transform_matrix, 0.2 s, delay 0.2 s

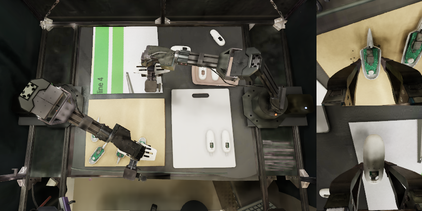R 135 43 62, -1 -1 -100, 0 100 -1, 37. L -197 96 21, 0 0 -100, 22 98 0, 36. Camera -218 16 986, 22 0 -98, 0 -100 0
right matrix: -1.000 0.000 -0.009 0.135 0.000 1.000 -0.014 0.043 0.009 -0.014 -1.000 0.062; gripper: 0.037
left matrix: -0.975 0.221 0.000 -0.197 0.221 0.975 -0.001 0.096 0.000 -0.001 -1.000 0.021; gripper: 0.036

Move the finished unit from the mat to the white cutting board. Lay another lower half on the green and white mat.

right matrix: -1.000 -0.012 -0.010 0.033 -0.012 1.000 -0.002 -0.020 0.010 -0.002 -1.000 0.069; gripper: 0.031
left matrix: -0.975 0.221 0.000 -0.197 0.221 0.975 -0.002 0.096 0.000 -0.002 -1.000 0.040; gripper: 0.031
